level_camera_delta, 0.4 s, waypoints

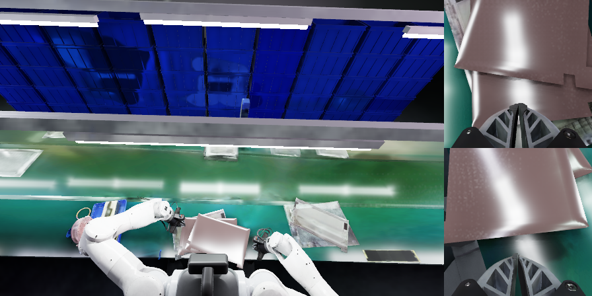R 222 1183 315, -39 90 19, 39 -2 92, 0. L -210 1180 437, 43 90 -1, -14 5 -99, 0. Camera 1259, 2 73 68, 100 -3 0

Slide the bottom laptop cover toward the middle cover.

R493509502499496498500 L510510500498507503500
